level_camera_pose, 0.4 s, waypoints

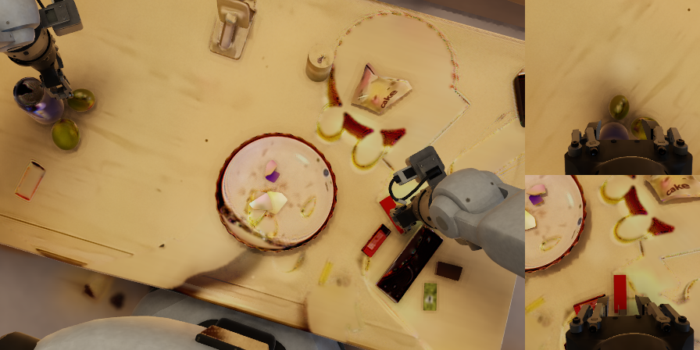R 254 1167 155, -7 99 13, 85 -1 53, 39. L -355 1124 377, 0 100 0, 35 0 -94, 60. Camera 1266, 0 98 18, 100 0 0
R564792289493599513585499553039 L411781344500600500535500406060

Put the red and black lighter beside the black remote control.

R564785288492599513585499553040 L412781344501600500535499406060
